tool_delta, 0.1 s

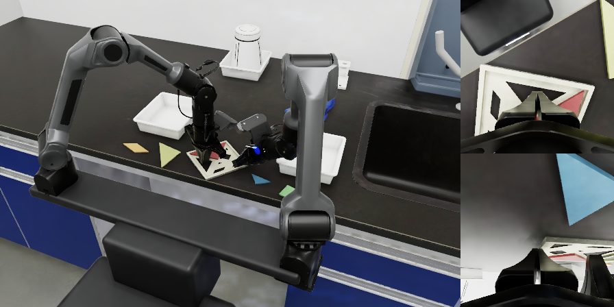R 44 708 886, -47 65 60, -78 0 -62, 0. L -74 714 876, -1 100 0, -64 -1 76, 0. Camera 730, 0 62 78, 100 0 0

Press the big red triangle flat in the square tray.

R508500501500504500500 L495503499500500500500
